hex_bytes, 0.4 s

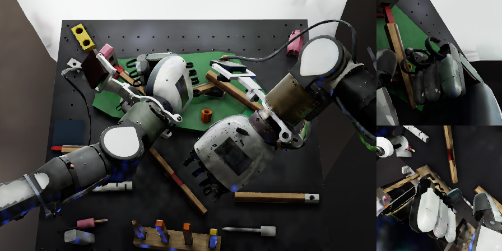R 48 766 237, 20 94 -26, 81 -1 58, 21, tips 41 94 65, 43 47 71, 23 74 2, 36 73 -13, 47 71 -29. L -110 795 397, -35 89 30, 67 1 74, 12, tips 35 -90 74, 32 -49 76, 25 -73 17, 41 -70 5, 56 -67 -8. Camera 854, -3 93 37, 100 3 0

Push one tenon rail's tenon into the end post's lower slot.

7F67F38087B07F177CB7180080080080080080080080080080080080080080080080283681680C810765FFF800800800800800800800800800800800800800800800
